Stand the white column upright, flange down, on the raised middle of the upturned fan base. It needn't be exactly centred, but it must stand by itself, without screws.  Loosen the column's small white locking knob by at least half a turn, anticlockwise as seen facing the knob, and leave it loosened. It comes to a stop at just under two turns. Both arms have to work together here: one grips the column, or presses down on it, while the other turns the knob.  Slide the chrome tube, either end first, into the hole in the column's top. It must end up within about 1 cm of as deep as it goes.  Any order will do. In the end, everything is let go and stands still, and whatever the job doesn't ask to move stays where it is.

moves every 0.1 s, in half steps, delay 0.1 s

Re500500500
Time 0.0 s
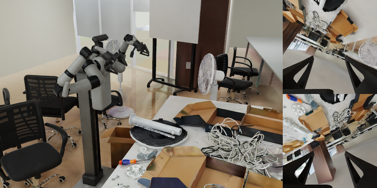C520 R470602633574561472559461571090e375634629 L513603750575561473502539592089e444633818

R501500496e500502500 L497496497
R506500491503500499500e503500497 L497496497
R511500487e507500494 L499498497
R514496486505500498500e510500491 L499496497
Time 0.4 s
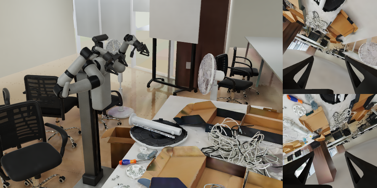C520 R471602632574562472559461570090e376634628 L513603750575561473502539592089e444633818

R517496485506500496500e513500490 L497496497
R523494481506500496500e513500488 L497498497
R526494478508500497500e516498487 L499498497
R529496477509500495500e519498486 L499496497
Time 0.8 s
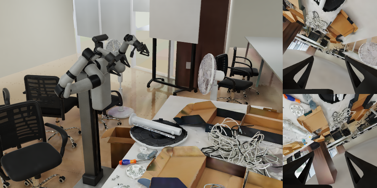C520 R476603628574562475559458569090e378634626 L513603750575561473502539592089e444633818

R532496474509500495500e519498486 L497496497
R534498473508498497500e521496485 L497498497
R539498472509498495500e524494484 L499498497
R542498476508498497500e524492482
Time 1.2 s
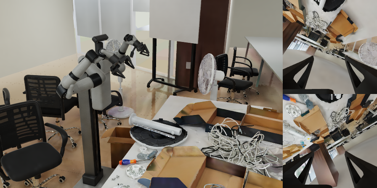C520 R483605623575563479558453567090e382633623 L513603750575561473502539592089e444633818

R544502476508498497500e527490481 L497496497
R546502475508500497500e529490481 L497496497
R548506476509500499500e529488481 L499498497
R551506479507498498500e531486482
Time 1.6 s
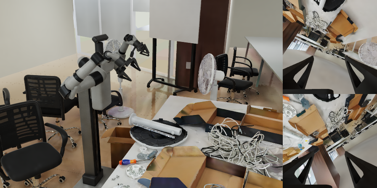C520 R492608619575564484557450565090e388631619 L513603750575561473502539592089e444633818

R552508482505498498500e531484482 L497496497
R553510486504498500500e531484482 L497496497
R554514489506496502500e533482483 L499498497
R552516493504496501500e532480485
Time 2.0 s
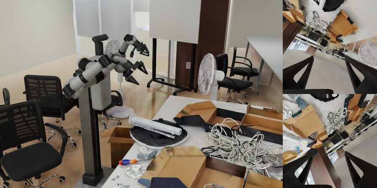C520 R504613616574566488556448565090e394629616 L513603750575561473502539592089e444633818

R552518495502496501500e529478486 L497496497
R549522500501496503500e529476488 L496496499
R549526502500496504500e529476488 L499498497
R547526506499494504500e528474490
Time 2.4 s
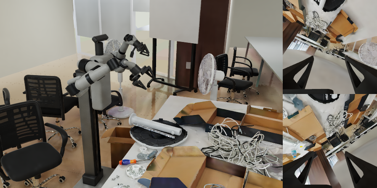C520 R514620616572569492556450566090e400625613 L513603750575561473502539592089e444633818

R542528508499494504500e527474491 L497496497
R539530511496494505500e524472492 L497496497
R535534514495494507500e524472494
R530536516493494506500e521470495
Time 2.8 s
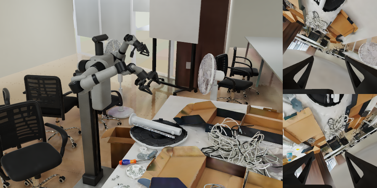C520 R522630620568573495555454570090e405620611 L513603750575561473502539592089e444633818

R524534516491494505500e519470497
R518540520493492506500e516470498
R514542519493492506500e515470500
R509542516491492507500e513470501
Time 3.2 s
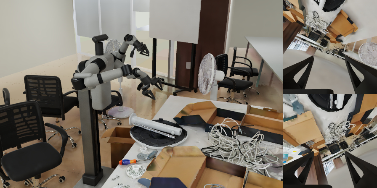C520 R526641625563577496552461576090e409614611 L513603750575561473502539592089e444633818

R502540518489490506500e512470503
R497540518489490506500e509470504
R492544516490490509500e509470506
R488544515490490509500e507470505
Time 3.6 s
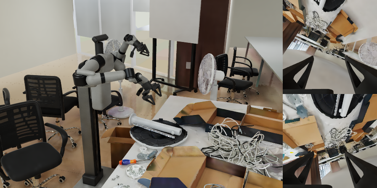C520 R525652630557582495548471583090e411608611 L513603750575561473502539592089e444633818

R484540513489490506500e504472506
R481538514489490506500e502474507
R476538512489490506500e500474506
R475536509491490505500e497474507
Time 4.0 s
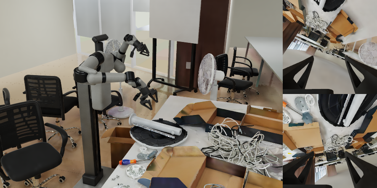C520 R520663635552585494542481588090e412603612 L513603750575560473502539592089e444633818

R472536506491490507500e497476507
R469534503491490507500e497478507
R471530503491490505500e495480507
R469530503491492505500e495480507
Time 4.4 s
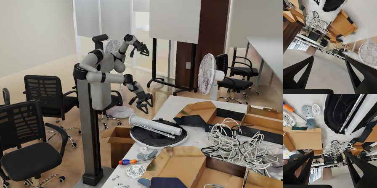C520 R512672638547588493535489593090e411599614 L513602750575560473502539592089e444633818

R470528501491492505500e495482507
R470522499494492504500e493484506
R474518496494494504500e493486506
R474520496494496504500e496488505
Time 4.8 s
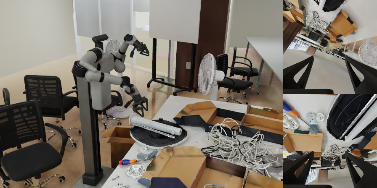C520 R505679639543590491529495596090e410596615 L513602750575560473502539592089e444633818

R479516498495496502500e496490505
R484512496497496503500e496490505
R487508495e499492504
R491506494497498501500e499494502
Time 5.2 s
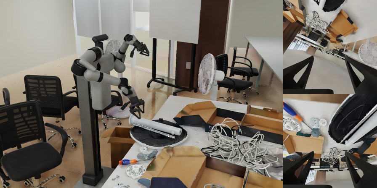C520 R500683640541591490526499597090e409594616 L513602750575560473502539592089e444633818

R496502499e499498502
Re500500500
hold
hold
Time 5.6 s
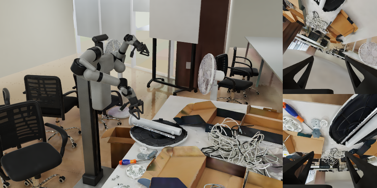C520 R498683639540591490525500597090e409593616 L513602750575560473502539592089e444633818

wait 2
L501500503e500502500
L505498504497500501500e500502500
L510494508496500500500e503504499
L516492515493498502500e505506498
L520488521490498503500e507508498
L526486526487498501500e508510497
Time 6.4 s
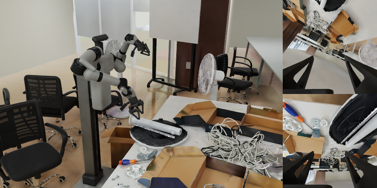C520 R499683639540591490525500597090e409593616 L515601752574561471502542591089e445633818

L531486530485496500500e510512497
L535486531484496502500e512512496
L538484534481498503500e517512496
L541486538479498505500e517514494
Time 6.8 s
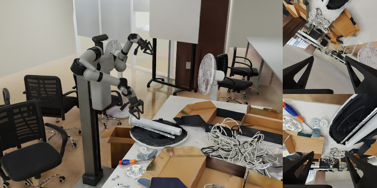C520 R499683639540591490525500597090e409593616 L522599757573559466498551586089e448635817

L545490539477498504500e518516492
L549494539476498506500e523516492
L554498538476498508500e525516491
L556502537476500508500e528516490
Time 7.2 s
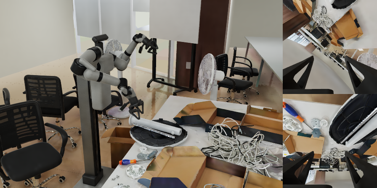C520 R499683639540591490525500597090e409593616 L532599765570557458494564577089e452638816

L558510532476500508500e529518486
L561518526475502509500e532518485
L562522516475504509500e535518482
L565528509474504511500e539516479
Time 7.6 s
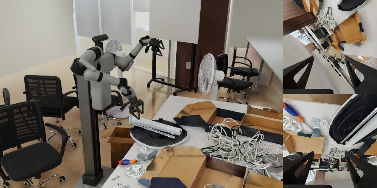C520 R499683639541591490525500597090e409593616 L544603770565555447489576564089e459641813

L564534495476508512500e541514478
L563542482478510513500e543512474
L561546466479512515500e546510471
L559550450481514516500e547506469
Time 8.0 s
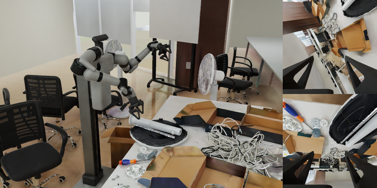C520 R499683639541591490525500597090e409593616 L557613767555552435483584552089e468644808

L554550435485516516500e548504465
L545552419488518515500e550500462
L536552404490522515500e550496460
L526556390493524517500e549492457
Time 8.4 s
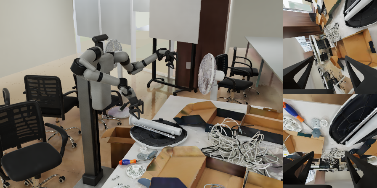C520 R499683639541591490525500597090e409593616 L567625752539552424477586546089e477644801

L515554381498526516500e550488455
L501550371501530513500e548484455
L488550368504530510500e545480451
L473550367507532509500e543478452
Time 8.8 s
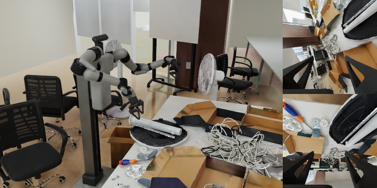C520 R499683639541591490525500597090e409593616 L569639727515555418475582551089e487642792

L461552371512534509500e539474451
L450554377516534508500e537470450
L441552384517534505500e533470450
L434556396520534504500e530468452
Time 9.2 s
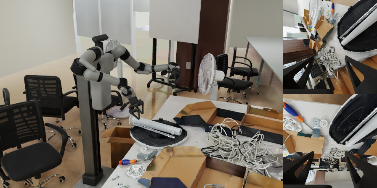C520 R499683639541591490525500597090e409593616 L559652701491564424483574565089e495636782

L428558411523534503500e525466452
L425560427524532499500e522464455
L427560445526532495500e519462458
L431560462528532494500e517462457
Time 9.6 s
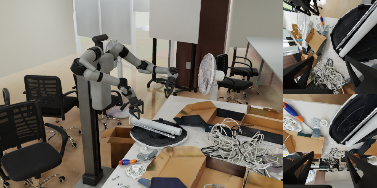C520 R499683639541591490525500597090e409593616 L543667684473576441499561579089e500630773

L436560477530530495500e512464458
L442558490529528492500e510464459
L450556502530528490500e508464464
L460552514528526490500e505466465
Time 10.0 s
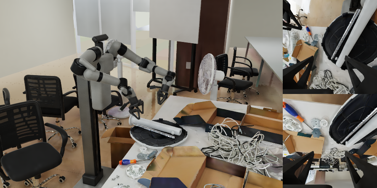C520 R499683639541591490525500597090e409593616 L530680681466588466519542589089e502622765

L470546522528524490500e504468467
L476542529527522491500e501470470
L485536533525520491500e500472474
L490530535523518490500e500474478
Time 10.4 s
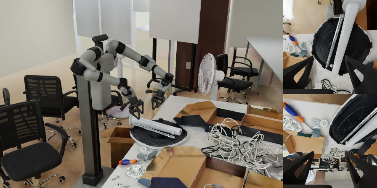C520 R499683639541591490525500597090e409593616 L523690687468594490536522591089e503616759

L495526535522514489500e498478482
L498520532517514490500e500480485
L502516527514510493500e499484487
L504510523511508494500e498488488
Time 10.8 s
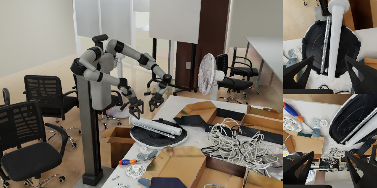C520 R499683639541591490525500597090e409593616 L522696694474596507546506589089e503612756

L502508518508506497500e499492491
L499504508505504498500e498496493
L499502504e500500496
L497502501
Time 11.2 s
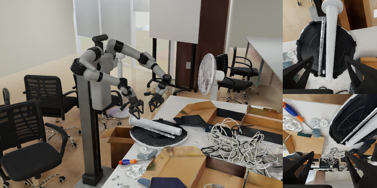C520 R499683639541591490525500597090e409593616 L523697697477597512548501587089e503611754

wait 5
L504532500500502500491
L508560497500504500491
L498568495499502504495
L492568493498504506490
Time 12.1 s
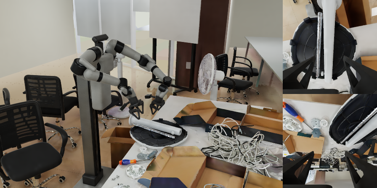C520 R499683639541591490525500597090e409593616 L525704698479597514550498586079e502615752

L497568490499504504489
L494552493499502504494
L488552493
L497552492
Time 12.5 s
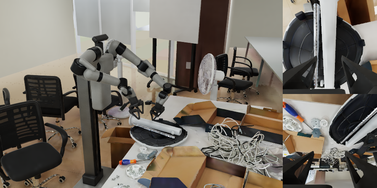C520 R499683639541591490525500597090e409593616 L525716697479597515553498585069e501625747

L495540496
L484538496
L491532494
L493532497
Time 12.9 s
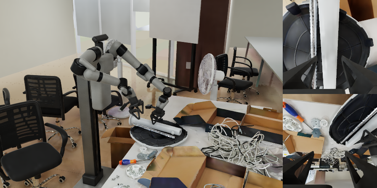C520 R499683639541591490525500597090e409593616 L526724697479597514553498585069e500631743

L489522496
L489518496
L493516497
L492518499e496502483
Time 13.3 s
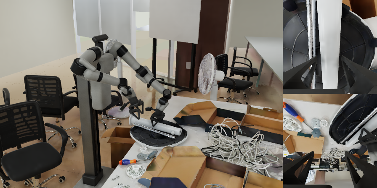C520 R499683639541591490525500597090e409593616 L526728696479597514553499585069e499634740

L489518500e495502481
L495514496
L496514494
L491512496
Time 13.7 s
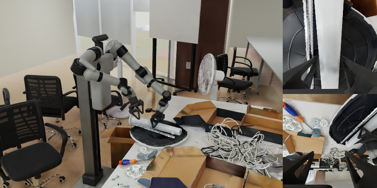C520 R499683639541591490525500597090e409593616 L526731696480597514553499585069e498634738

L487510501
L491504501
L494502500
L494502500
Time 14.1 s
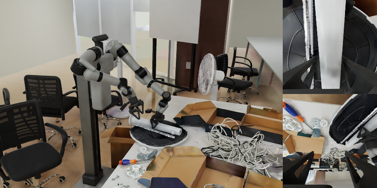C520 R499683639541591490525500597090e409593616 L525732696479597514553499585069e498635737

L494502500
L496502500
L494502500
L496502500
hold
L494500500
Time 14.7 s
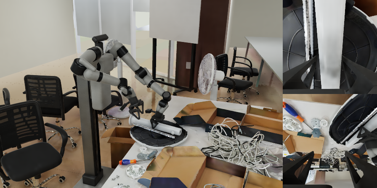C520 R499683639541591490525500597090e409593616 L525732696479597514553499585069e498635737

L494500500
hold
hold
hold
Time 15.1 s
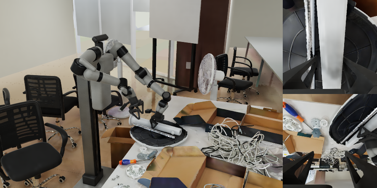C520 R499683639541591490525500597090e409593616 L525732696478597514553500585069e497635737

L498500499500500500460
L499500497500500500460
L500502500500500500460
L500500500500500500460
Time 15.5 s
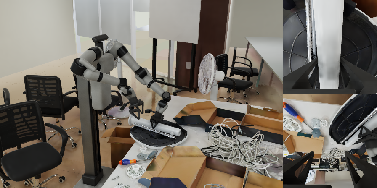C520 R499683639541591490525500597090e409593616 L524732696478597514553500585051e497635737

L503500503500500500460
L502500501500500500460
hold
hold
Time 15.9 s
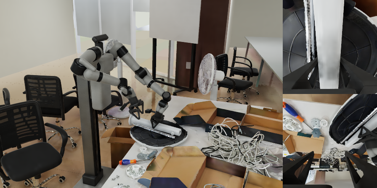C520 R499683639541591490525500597090e409593616 L525732696478597514553500585051e498635737

L499470502
L499440502
L515418500
L531440504500496494490
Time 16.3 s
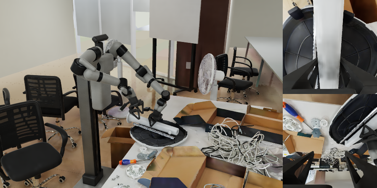C520 R499683639541591490525500597090e409593616 L521726695475596514554502584051e499631741

L522444504497498490490
L509440506496500490490
L511436504495500491490
L532434506491500479490
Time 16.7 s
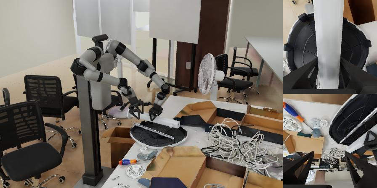C520 R499683639541591490525500597090e409593616 L522715695479597511554502584051e501622749

L524434505485502473490
L518436509479504470490
L527438513478502468490
L530444516481502467490
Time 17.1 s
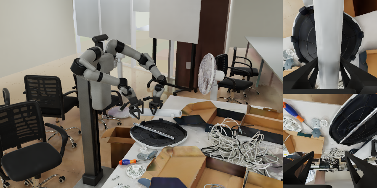C520 R499683639541591490525500597090e409593616 L526702695498600499557502582051e502612763

L525446512481504467490
L523446507478504468490
L523446507476504469490
L524448510476504467490
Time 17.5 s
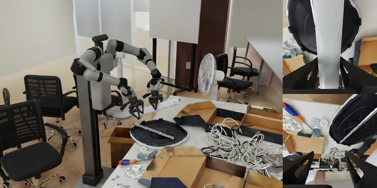C520 R499683639541591490525500597090e409593616 L530692696520597484560501580051e498605777

L522448509478504468490
R495510528500504500500 L519456507479502472490
R491520556500508500500 L517462507481502477490
R485526571502508501500 L515470506484502481490
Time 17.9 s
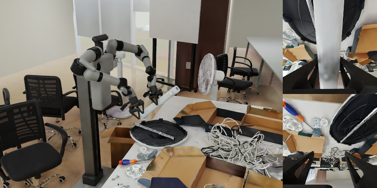C520 R499683641541590487528501596090e409594616 L533684697538587469562500578051e493601787

R485528576504508501493 L514474503482502480490
R487524570502510501493 L512474503481504477490
R485524571501508503500 L511476504484504481490e481488520
R486524574502508501500e535524503 L509478504483502483490e482490519
